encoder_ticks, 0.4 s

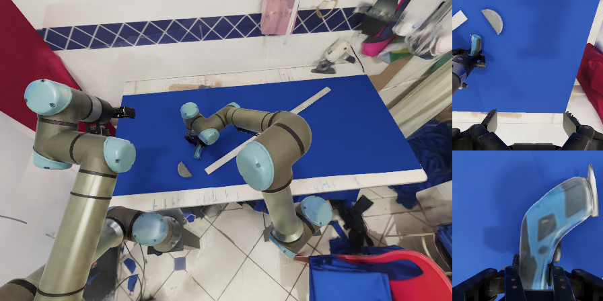R joints 124 -61 98 -127 -90 -123, 437 140 42, 0 0 -100, -37 -93 0, 34. L joints 73 -128 112 -104 -83 -14, 367 380 435, 50 -1 -87, 1 100 -1, 87. Camera -123 30 1021, 47 -3 -88, -10 -99 -2
3462,1356,3159,598,1024,647,34,2879,595,3322,867,1103,1885,87

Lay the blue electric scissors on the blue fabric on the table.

3462,1375,3168,571,1024,647,0,2879,595,3322,867,1103,1885,87
